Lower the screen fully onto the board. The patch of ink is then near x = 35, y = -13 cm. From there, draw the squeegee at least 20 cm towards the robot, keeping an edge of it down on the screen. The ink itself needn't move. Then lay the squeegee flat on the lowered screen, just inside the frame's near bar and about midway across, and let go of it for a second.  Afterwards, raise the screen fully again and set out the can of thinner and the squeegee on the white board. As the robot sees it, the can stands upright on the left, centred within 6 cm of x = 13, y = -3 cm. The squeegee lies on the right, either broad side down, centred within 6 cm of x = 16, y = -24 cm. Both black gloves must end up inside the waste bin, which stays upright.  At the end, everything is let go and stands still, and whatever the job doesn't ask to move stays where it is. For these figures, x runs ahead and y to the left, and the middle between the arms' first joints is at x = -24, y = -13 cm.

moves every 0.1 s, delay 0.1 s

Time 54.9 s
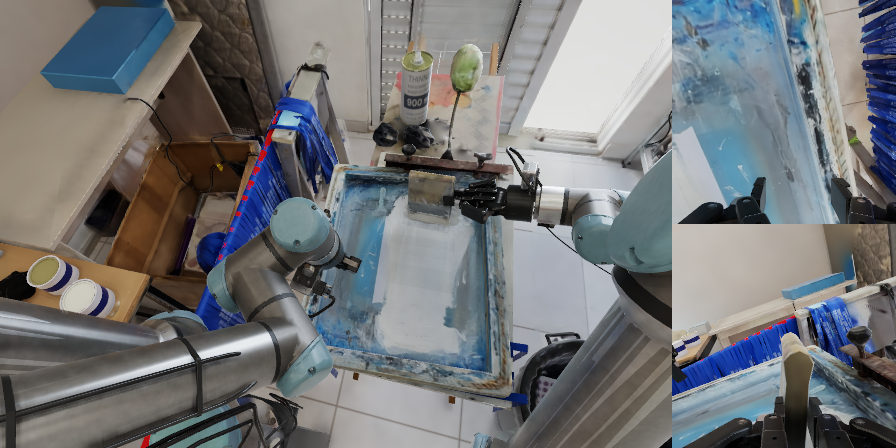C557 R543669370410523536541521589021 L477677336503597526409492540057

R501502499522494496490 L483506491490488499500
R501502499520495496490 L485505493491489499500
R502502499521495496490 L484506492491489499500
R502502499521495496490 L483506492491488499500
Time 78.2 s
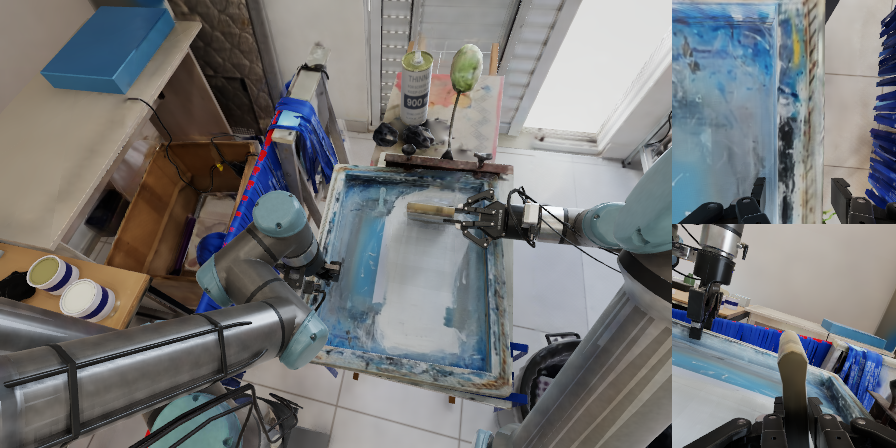C557 R542675360406516529523465591022 L466689331501600507402500518057

R494501483
R494501483
R494501483
R494501483
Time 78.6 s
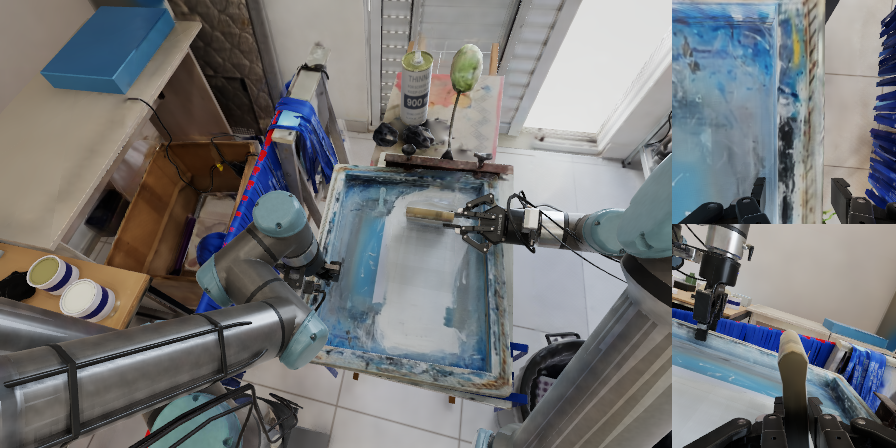C557 R541675357406516530523465591022 L466689331501600507402500518057

R495501483
R495501483
R495501483
R495501483
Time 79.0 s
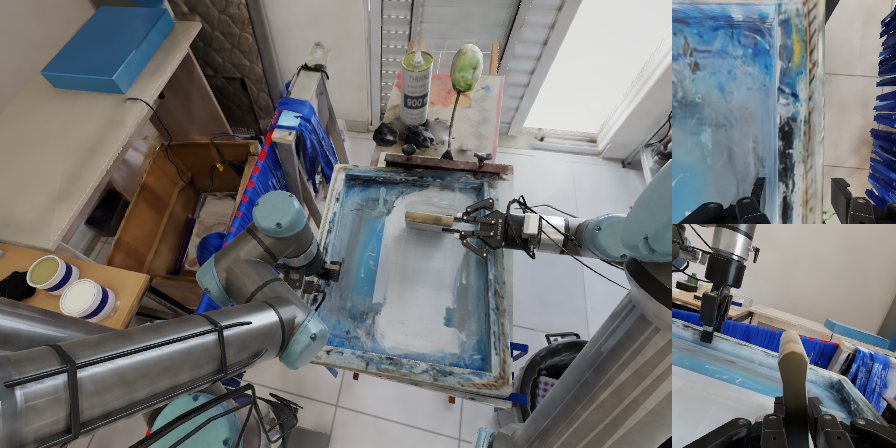C557 R540674354406516530523465591022 L466689331501600507402500518057

R494501483
R494501483
R494501483
R494501483
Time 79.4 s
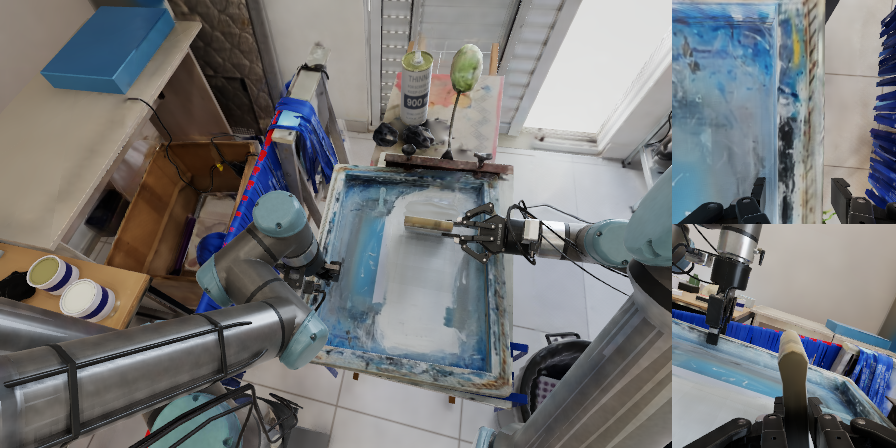C557 R539674351406516530523465591022 L466689331501600507402500518057

R494501483
R494502483
R494502483
R494502483
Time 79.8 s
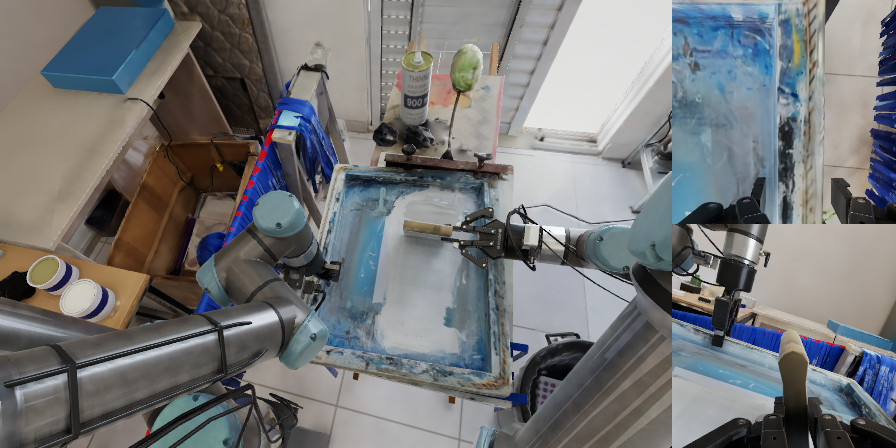C557 R539674348406516530523465591022 L466689331501600507402500518057

R494502482
R494501482
R494501482
R494501482
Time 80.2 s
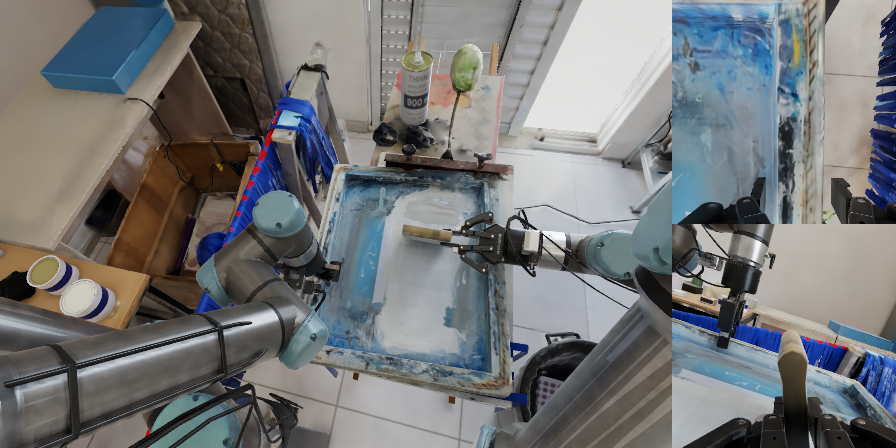C557 R538674345406516530523465591023 L466689331501600507402500518057

R494501482
R494502482
R494502482
R494502482
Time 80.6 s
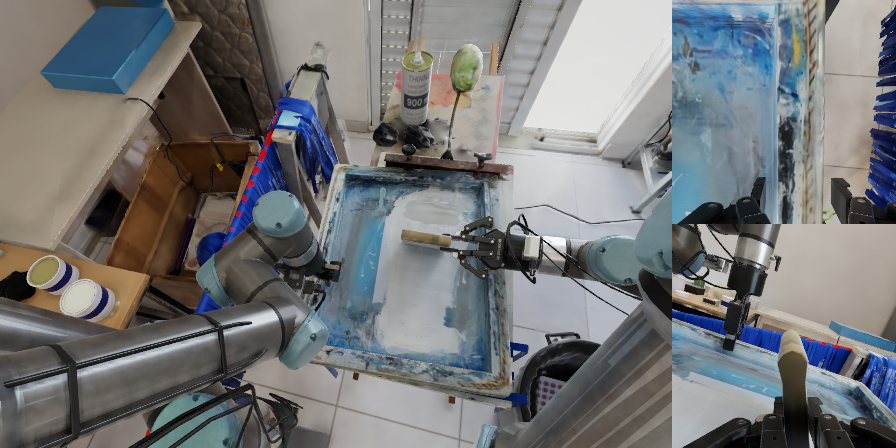C557 R537674343406516530523465591023 L466689331501600507402500518057

R493501482
R493501482
R493501482
R493501482
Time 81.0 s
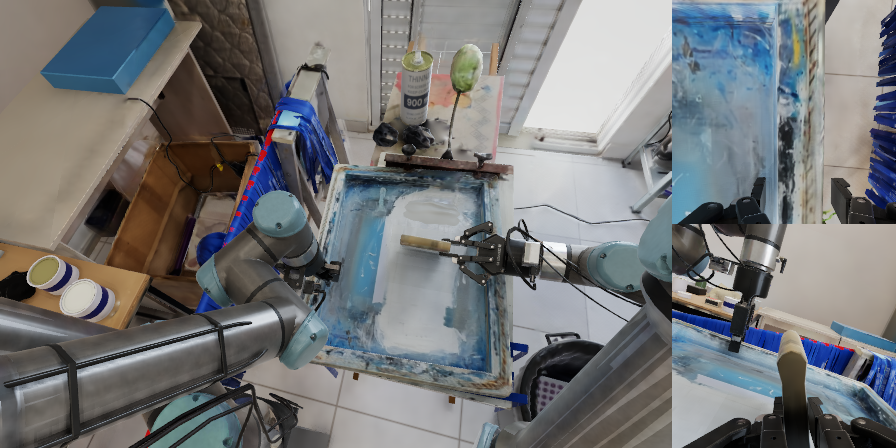C557 R536674340406516530523465591023 L466689331501600507402500518057

R494501482
R494501482
R494502482
R494501482
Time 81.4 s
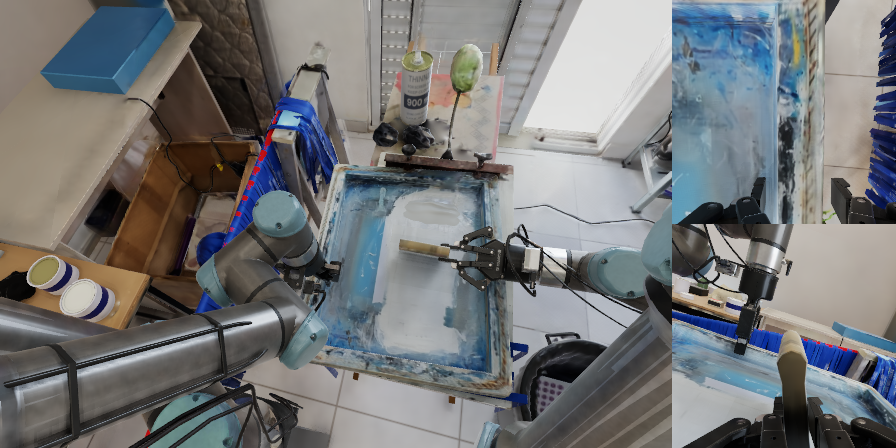C557 R535674337406516530523465591023 L466689331501600507402500518057

R494501482
R493501482
R493501482
R493501482
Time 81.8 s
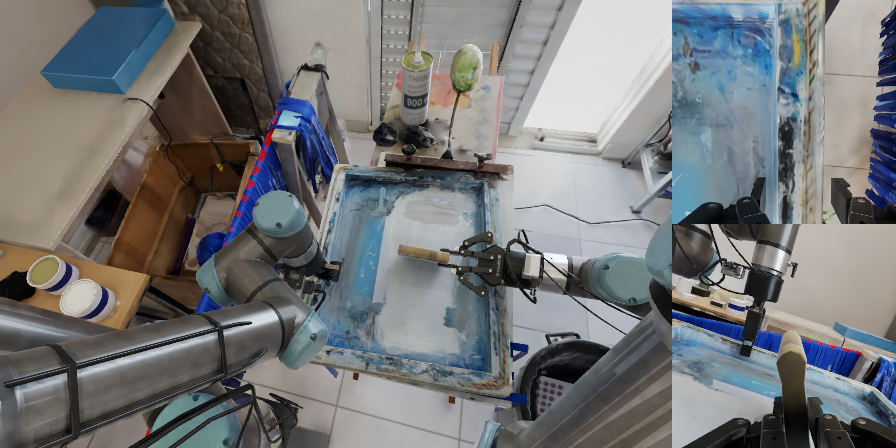C557 R535674334406516530523465591023 L466689331501600507402500518057

R493502482
R493502482499499499490
R493501482
R493501482
